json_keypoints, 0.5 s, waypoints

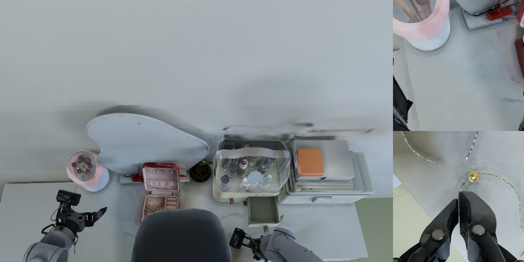R 205 -257 18, 9 18 -98, 90 -44 0, 0. L 353 347 202, 78 -21 -59, -25 -97 1, 121. Camera 76 -31 1299, 45 -1 -89, -3 -100 0
{"right": {"points": [194.1, -278.7, 136.0, 195.6, -252.9, 18.3, 213.6, -261.8, 18.3]}, "left": {"points": [258.7, 372.3, 272.7, 335.1, 279.2, 203.1, 370.0, 415.4, 201.2]}}

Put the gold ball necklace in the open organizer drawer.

{"right": {"points": [198.5, -299.2, 176.6, 198.6, -274.6, 58.7, 216.9, -282.5, 58.7]}}
